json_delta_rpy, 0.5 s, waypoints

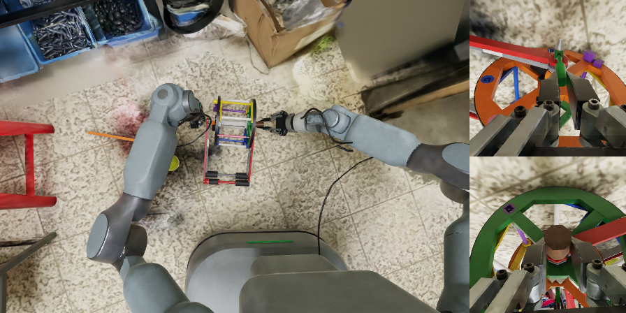R 464 10 98, 7 70 -71, -100 7 -4, 22. L 476 229 145, 4 -26 -97, 100 2 4, 9. Camera 293 200 1105, 5 -9 -100, -1 -100 9

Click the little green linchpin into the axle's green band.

{"right": {"position": {"x": -0.2, "y": 0.2, "z": 0.0}, "grip": 0.00}, "left": {"position": {"x": 0.5, "y": -1.2, "z": -4.3}, "grip": 0.00}}
